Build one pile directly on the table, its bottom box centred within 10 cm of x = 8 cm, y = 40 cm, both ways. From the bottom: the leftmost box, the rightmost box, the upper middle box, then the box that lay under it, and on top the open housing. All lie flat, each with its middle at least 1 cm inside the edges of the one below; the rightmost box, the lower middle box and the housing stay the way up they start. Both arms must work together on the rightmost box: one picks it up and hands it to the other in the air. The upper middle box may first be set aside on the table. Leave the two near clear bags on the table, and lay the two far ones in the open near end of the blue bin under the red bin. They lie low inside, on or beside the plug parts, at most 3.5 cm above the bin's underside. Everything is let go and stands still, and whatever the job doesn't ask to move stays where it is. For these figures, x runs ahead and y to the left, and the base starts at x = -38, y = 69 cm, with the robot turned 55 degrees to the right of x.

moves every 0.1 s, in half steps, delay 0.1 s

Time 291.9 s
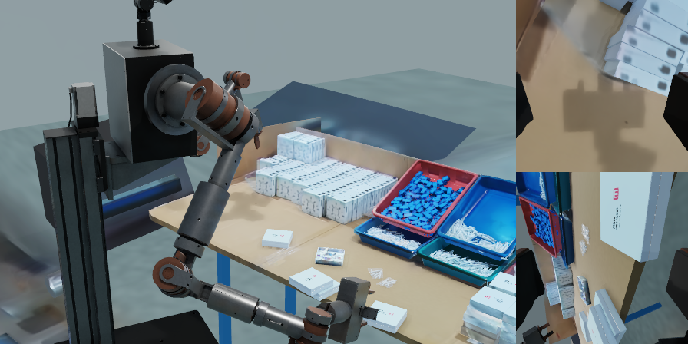C520 R568709581549540577478592466071e458667540 L492681823523596513589484457072e442662767 E500550

R507536503530500482492
R511540509536500479488
R517544510538500478490
R520538520529500484489
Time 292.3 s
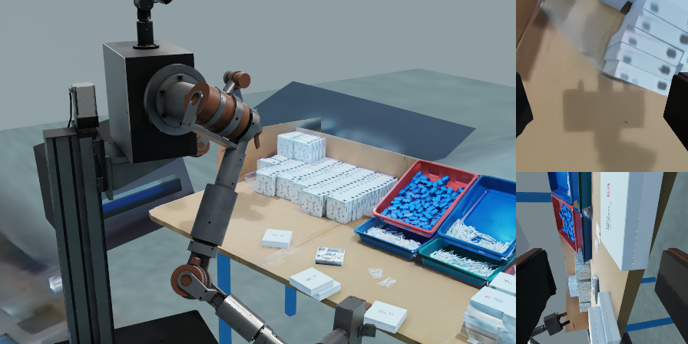C520 R569717582552514584493599488057e468671548 L492681823523596513589484457072e442662767 E500550

R525526527517500490491
R522514525509500495494
R520504524
R512500516
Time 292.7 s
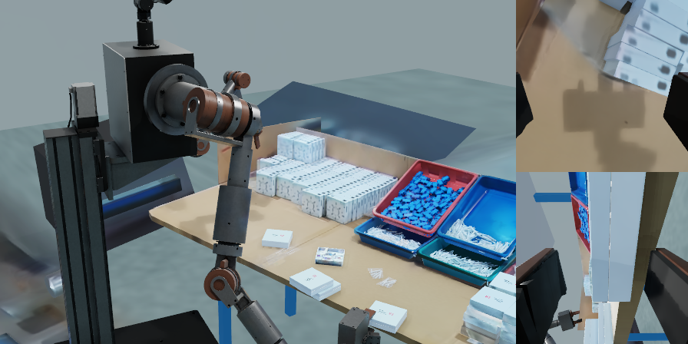C520 R573722587552500585500600500046e482674553 L492681823523596513589484457072e442662767 E500550

R507498510
R502498505500500500460
R501498503500500500460
R500500500500500500476
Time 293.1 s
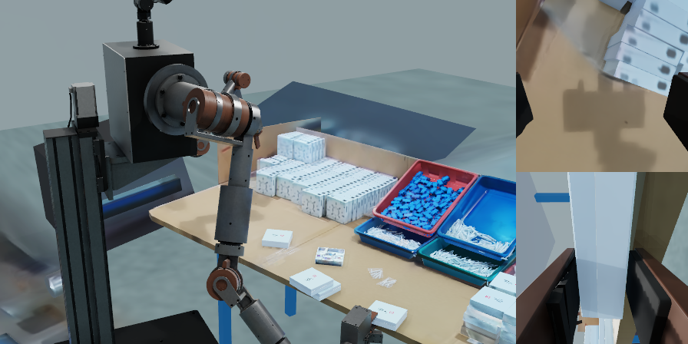C520 R574722588553500585500600500024e483674554 L492681823523596513589484457072e442662767 E500550

R500500500500500500477
R500498500500500500477
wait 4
R500492500 L500502489505508504500
R500484500 L501504478508518506500
R500468500 L502508455516538514500
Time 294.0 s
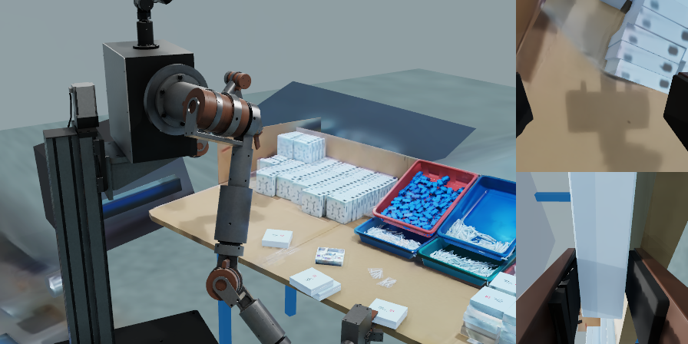C520 R575720589552500585500600500023e482674554 L492681821522597514587487453072e441663767 E500550

R503454503 L504512436524554519500e452528509
R509444515 L509514421531566525500e444532519
R517436527 L508518414535576529500
R518430543500496500490 L508518407535578529500
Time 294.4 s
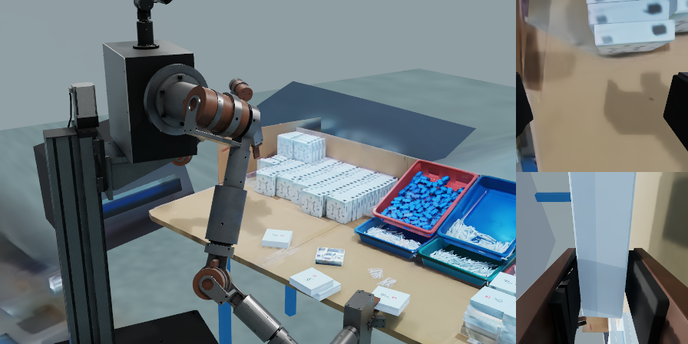C520 R576710591552500585500600500023e476674555 L493684807515595526559512420072e432668768 E500550

R517428556 L505518408534574526500
R496438564500494500490 L507512409536572518500e468514527
R472450568500492500490 L509510406536572514500e473512532
R448472573500490500490 L509506406536568503500
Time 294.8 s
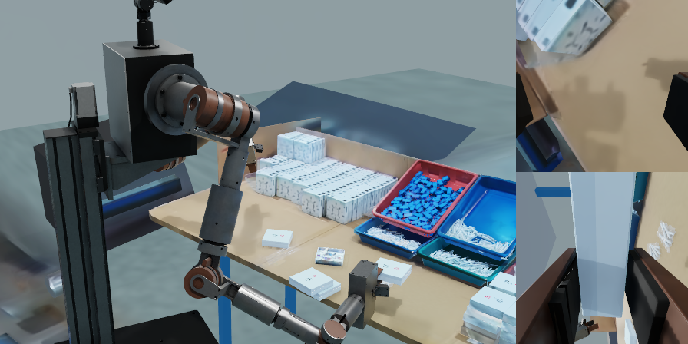C520 R578696604549500587500600500023e470674558 L495687787518589543505542410072e425672771 E500550

R431488577500490500490 L511502400536566494500
R423496575500490500490 L508500398535564491500
R420498576500490500490 L508500397533564489500
R420500576499490502490e443488545 L510500399532562486500e452510501
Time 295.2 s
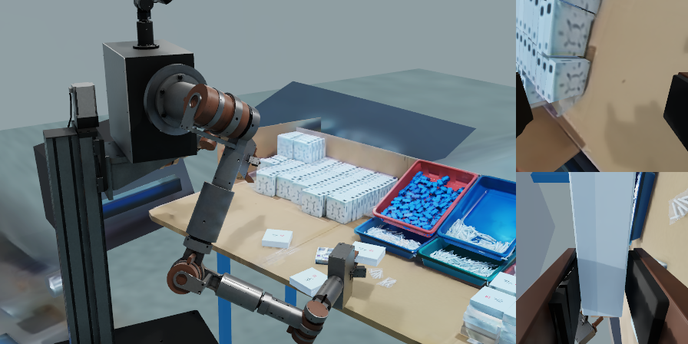C520 R563693620542500591500600500023e459673564 L498687766546574550467566432072e417674775 E500550

R420498576499490502490e446484542 L508500398531560485500e414516466
R422498577500490500490 L504500397523556482500
R420500576500490500490 L505502391518554479500
R420498576500490500490 L505502389517552477500e408502481
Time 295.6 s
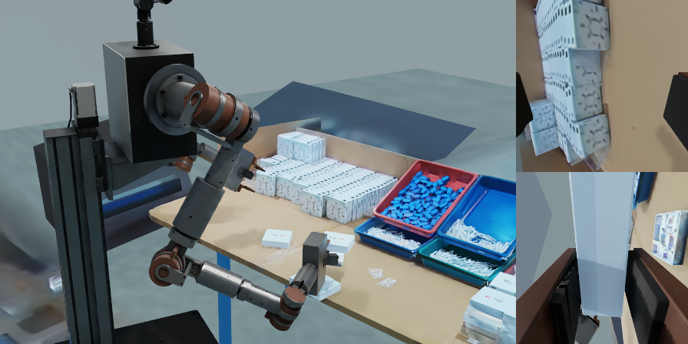C520 R546693637535501594500600499023e447670572 L501687743576555536455583467072e402677773 E500550

R420498576500490500490e452476505 L505502389513550475500e429498497
R420498576499490502490e457476494 L503504390512546479500
R415496578501488503490 L505502389511544481500
R428498569500490500490 L508498392508536482500e489498484
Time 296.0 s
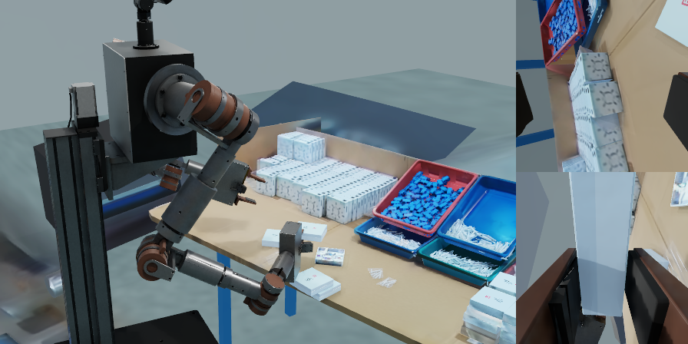C520 R528693654527502596499600498023e437665574 L502687718592537508463593492072e390677771 E500550

R438498562500492500490e477484488 L508496392505528485500e496498465
R458498540e489490467 L509498390500522489492
R472498523500496500490 L510496388500520489492
R486498511 L509492401500518489494e506494446
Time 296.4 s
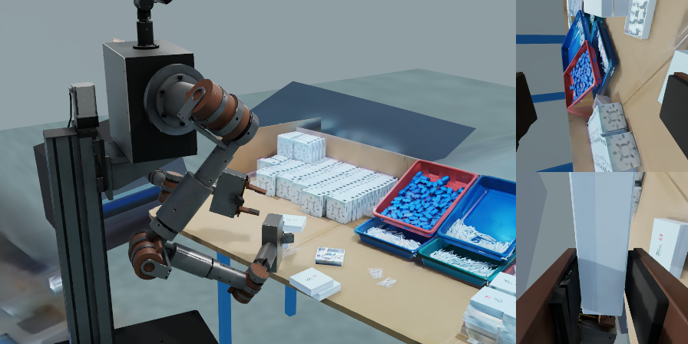C520 R517693666523502597499600498023e432662573 L504687694596527489473596502067e391677766 E500550

Re509502469 L508494414499514493500e500492445
Re512504459 L506500442500510496500
L504500467501506498500
L501498483e484494477
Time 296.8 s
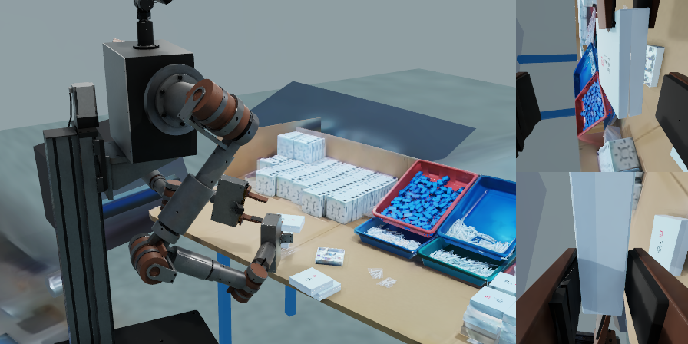C520 R516693667522502598500600498023e434662569 L505686677595521479479598504063e393676757 E500550

L500498496e479496482
hold
hold
hold
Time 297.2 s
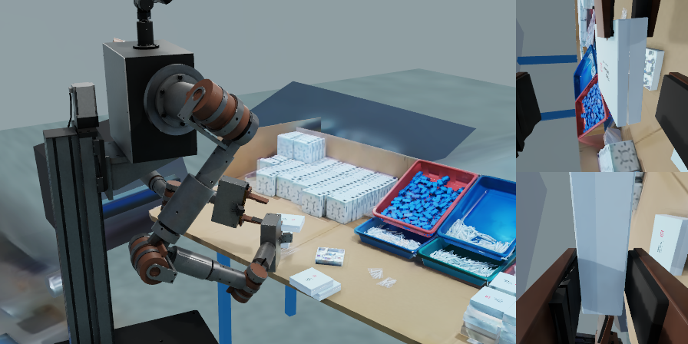C520 R516693666522502598500600498023e434662569 L506686676595521478479598504063e392676755 E500550

hold
L502504501496500494495
L505512502494500489495
L514522502493502482491e520502515
L522526499489502475491e536500514
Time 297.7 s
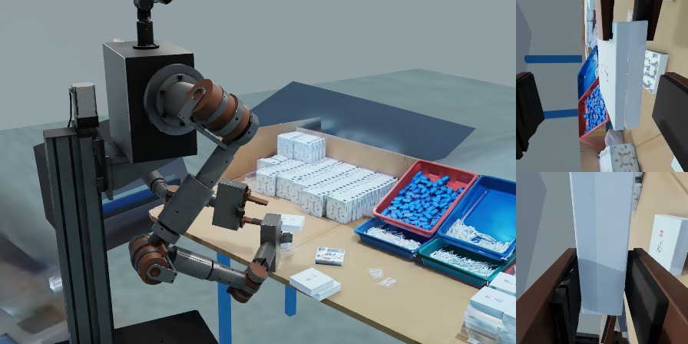C520 R516693666522502598500600498023e434662569 L507687676596514477486599500057e395676757 E500550

L531524499492502479489
L537518495497502483491
L534510493499502493494e526494481
L530502491501502498495e502494475
